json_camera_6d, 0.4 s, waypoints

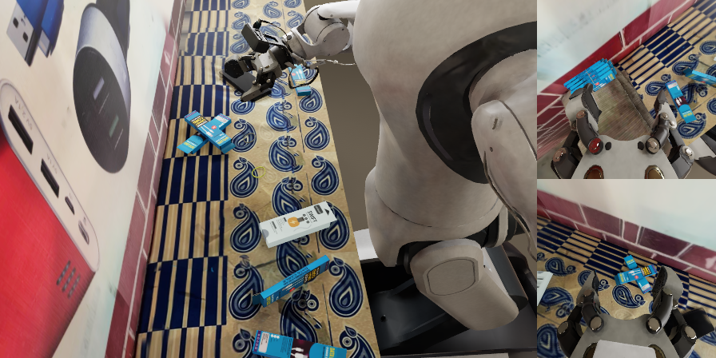R -81 -218 989, -86 50 6, -41 -76 50, 96. L -57 295 515, -70 11 71, 54 -56 62, 96. Camera 797, 0 -65 -76
{"right": {"position": [-0.081, -0.218, 0.989], "rotation": [-0.300, -0.406, -0.863, -0.408, -0.763, 0.500], "gripper": 0.096}, "left": {"position": [-0.057, 0.295, 0.515], "rotation": [-0.469, -0.818, -0.333, 0.541, -0.565, 0.624], "gripper": 0.096}}

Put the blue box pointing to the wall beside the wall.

{"right": {"position": [-0.058, -0.235, 1.029], "rotation": [-0.319, -0.250, -0.914, -0.543, -0.742, 0.393], "gripper": 0.074}, "left": {"position": [-0.045, 0.277, 0.539], "rotation": [-0.400, -0.896, -0.191, 0.680, -0.430, 0.594], "gripper": 0.075}}
